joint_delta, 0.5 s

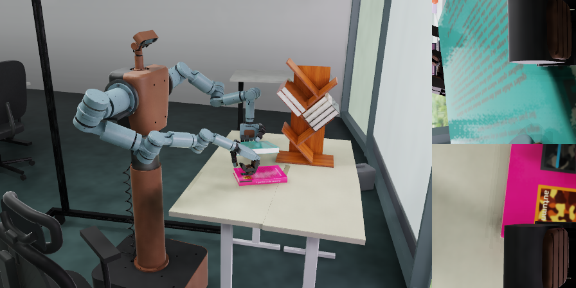R joints 148 -121 6 25 3 -24 -116, 479 78 63, -40 -10 -91, -90 -14 41, 46, tips -75 -72 110, -81 -126 117, -59 -139 115, -14 -82 63, 5 -92 54. L joints -128 -49 -74 78 -48 -106 69, 473 381 78, 38 -92 -2, -34 -12 -93, 20, tips -65 85 94, -74 119 110, -50 129 109, -12 83 62, 8 92 53. Camera 980 -1679 856, -32 88 -34, 94 34 0

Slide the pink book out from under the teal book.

R505503425476514528563502t500500500i500501500m500501500r500500500l500500500 L500500500500500500500493t500500500i500501500m500501500r500500499
